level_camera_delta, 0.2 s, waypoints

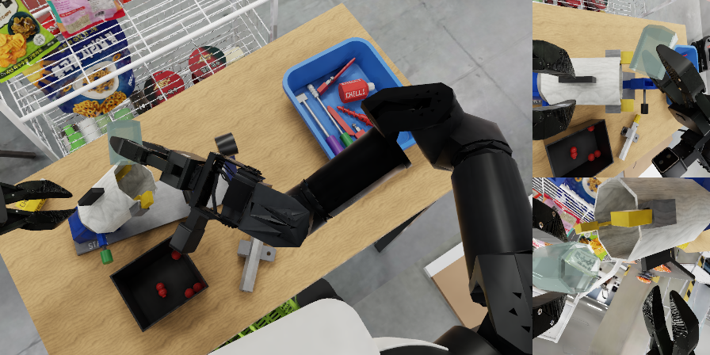R -253 837 369, -85 21 48, -37 -88 -29, 56. L -352 867 264, 67 69 26, 36 1 -93, 26. Camera 1077, 0 94 34, 100 0 0

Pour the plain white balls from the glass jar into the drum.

R500500500500500500459 L500500500500500500501
